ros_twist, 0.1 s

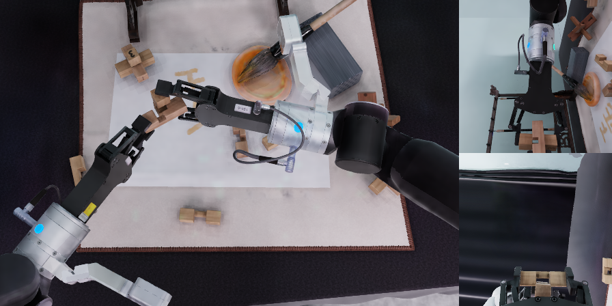R 442 79 182, 24 97 7, 6 6 -100, 60. L 399 116 182, 80 -61 -1, -1 0 -100, 17. Camera 143 -5 860, 31 1 -95, -3 -100 -2

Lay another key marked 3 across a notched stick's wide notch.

right_twist: {linear: {x: -0.015, y: -0.006, z: 0.000}, angular: {x: -0.05, y: 0.37, z: 0.06}}
right_gripper: {position: 0.019}
left_twist: {linear: {x: 0.000, y: 0.000, z: 0.000}, angular: {x: 0.00, y: 0.00, z: 0.00}}
left_gripper: {position: 0.000}
